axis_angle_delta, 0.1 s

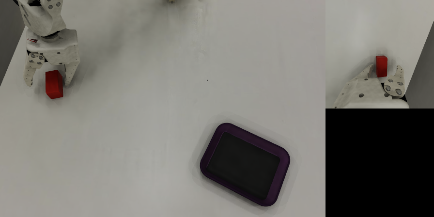R 205 -220 20, 19 -20 -96, 17 -96 24, 46. Camera 429 -44 379, -42 -1 -91, 3 100 -3

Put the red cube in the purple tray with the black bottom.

position: 0.0 -0.4 0.1; rotation: -0.79 -0.25 0.55 0.2; gripper: 0.2
